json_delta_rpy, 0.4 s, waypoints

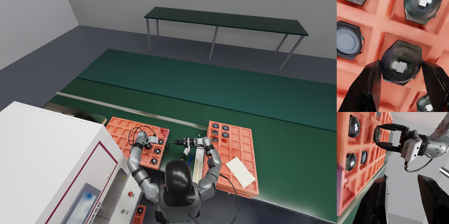R 332 -11 181, 14 98 -14, -20 17 96, 33. L 353 184 101, 2 -15 -99, -100 2 -2, 44. Camera -128 67 1104, 63 -4 -78, -6 -100 0

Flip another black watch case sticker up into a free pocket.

{"right": {"position": {"x": -0.4, "y": -8.8, "z": -0.4}, "rotation": {"roll": 0.1, "pitch": 0.3, "yaw": -0.3}, "grip": 0.43}, "left": {"position": {"x": -1.8, "y": 5.5, "z": -10.4}, "rotation": {"roll": 0.5, "pitch": 1.5, "yaw": 1.8}, "grip": 0.41}}
